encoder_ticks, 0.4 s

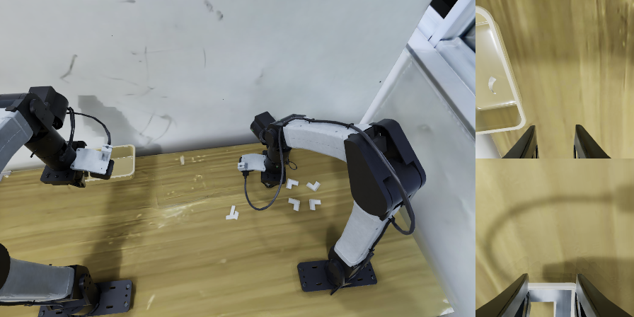R joints 25 104 65 -51 -1 -55, 280 -175 30, -2 1 -100, 99 -16 -2, 34. L joints 2 85 73 -76 1 96, 255 319 152, 2 -1 -100, -100 6 -2, 27. Camera -79 3 729, 54 -11 -84, -10 -99 6
2338,3236,2787,1467,2039,1417,34,2075,3019,2873,1180,2055,3139,27

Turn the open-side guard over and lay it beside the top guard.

2345,3253,2769,1494,2048,1421,29,2077,3027,2857,1182,2044,3145,27
